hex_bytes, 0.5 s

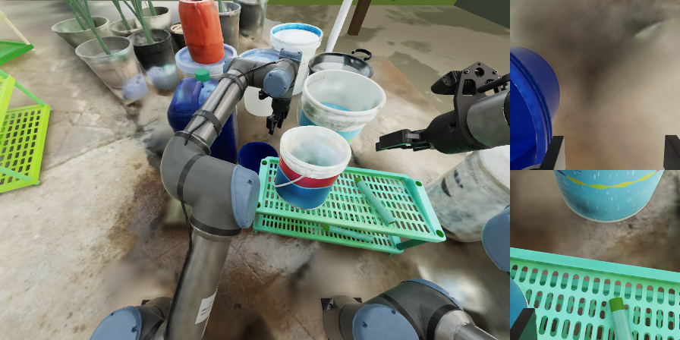R 349 321 294, -2 86 50, 100 1 1, 87. L 96 555 618, -8 100 -6, 63 10 77, 61. Camera 750, 0 82 57, 100 0 0

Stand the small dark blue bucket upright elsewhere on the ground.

80080080080080080000766F5499728A875CAAA500
